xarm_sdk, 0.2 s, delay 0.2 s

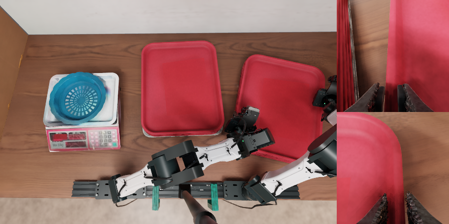R 397 -589 80, 70 -30 -65, -26 -95 15, 15. L 293 -219 82, 83 -12 -54, -25 -95 -17, 12. Camera 32 45 916, 31 2 -95, 1 -100 -2
right.set_servo_cartesian([397.0, -589.0, 79.6, 166.6, -48.2, -5.2])
right.set_gripper_position(139)
left.set_servo_cartesian([293.4, -218.9, 82.4, -162.6, -55.6, -29.3])
left.set_gripper_position(113)

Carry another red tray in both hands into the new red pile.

right.set_servo_cartesian([404.3, -597.3, 93.8, 165.3, -50.5, -4.1])
right.set_gripper_position(308)
left.set_servo_cartesian([291.3, -220.9, 78.4, -161.1, -55.2, -30.5])
left.set_gripper_position(311)
